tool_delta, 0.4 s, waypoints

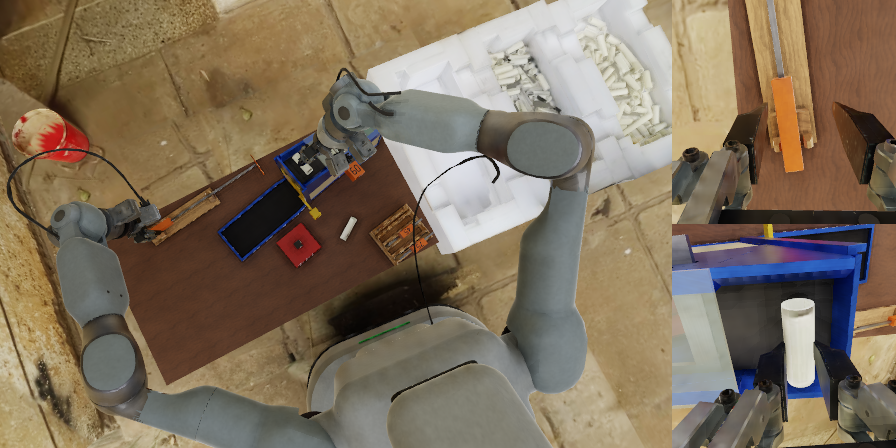R -76 1077 254, -43 89 -16, -68 -44 -59, 19. L -486 1206 108, 15 98 9, 45 1 -89, 43. Camera 1493, 0 100 9, 100 0 0

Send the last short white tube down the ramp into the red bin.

R500500500500500500481 L463492526501503485501
